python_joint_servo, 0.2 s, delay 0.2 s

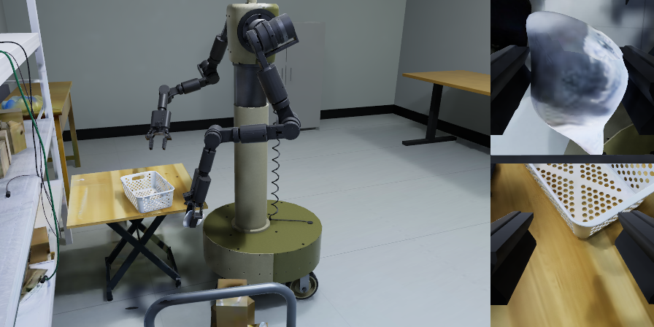R joints -71 62 64 -66 80 66 -85, 497 -187 192, 12 70 -71, 98 -18 -1, 51. L joints -65 -89 103 -108 3 68 -26, 352 391 78, 26 -9 -96, 22 -96 15, 51. Torso joints 160. Base. Camera 355 1885 848, -13 -93 -34, -99 14 0
right.servo_j([-1.242, 1.089, 1.120, -1.160, 1.401, 1.150, -1.490])
right.gripper.move(0.051)
left.servo_j([-1.142, -1.559, 1.796, -1.886, 0.046, 1.183, -0.451])
left.gripper.move(0.051)
torso.move(0.160)
base.move(0.000, 0.000, 0.000)

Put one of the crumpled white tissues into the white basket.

left.servo_j([-1.316, -1.574, 1.949, -1.821, -0.006, 1.263, -0.362])
left.gripper.move(0.035)
base.move(0.000, 0.000, -0.001)
